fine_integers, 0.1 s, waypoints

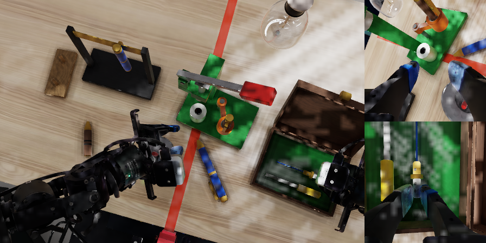R 271 -272 19, 16 49 -86, 99 -10 12, 8. L 256 21 109, 65 -54 -54, -75 -37 -55, 35. Camera 135 -21 818, 21 6 -98, 27 -96 0
27139,-27220,1856,-20498,-19087,-6725,819,25632,2097,10896,-21064,17650,-15094,3465

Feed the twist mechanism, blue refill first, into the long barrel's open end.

27197,-27211,1810,-20513,-19114,-6727,0,25627,3289,11010,-18802,20330,-13457,3622
